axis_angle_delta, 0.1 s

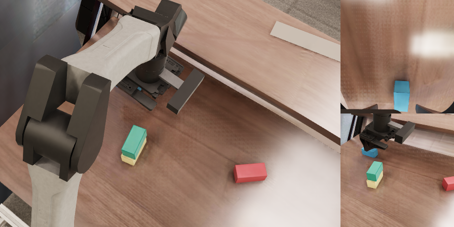R 406 155 48, 6 18 -98, -100 -3 -7, 65. Camera 56 -212 834, 37 27 -89, 59 -80 0

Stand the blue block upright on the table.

position: -0.3 -0.1 -2.8; rotation: -0.21 0.98 0.00 3.8; gripper: 6.5
